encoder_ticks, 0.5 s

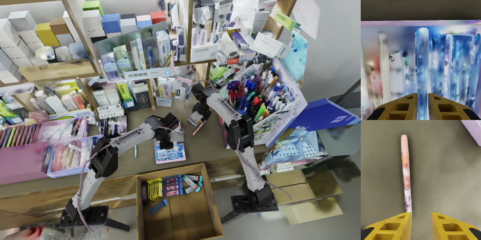R joints 24 140 132 -76 -4 -114, 455 -187 86, 7 11 -99, 66 74 13, 18. L joints -51 138 121 -60 7 35, 318 -13 54, 5 -23 -97, -100 -6 -4, 9. Camera -144 -43 997, 55 -3 -83, -7 -100 -1
2319,3644,3555,1187,2005,752,18,1473,3624,3420,1366,2126,2451,9

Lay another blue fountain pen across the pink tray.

2319,3671,3550,1187,2005,752,18,1472,3637,3424,1365,2123,2451,2
